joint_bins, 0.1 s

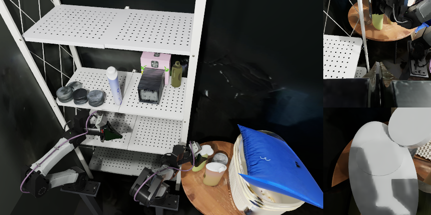R joints -24 58 10 43 35 3, 234 -440 147, 51 -86 -7, -86 -51 -1, 48. L joints -21 49 48 -10 62 9, 174 6 307, 12 -99 -9, -99 -12 1, 0. Camera -445 -310 1234, 67 11 -73, 16 -99 0

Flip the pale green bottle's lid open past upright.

128 132 127 133 128 128 11 128 128 128 128 128 128 0
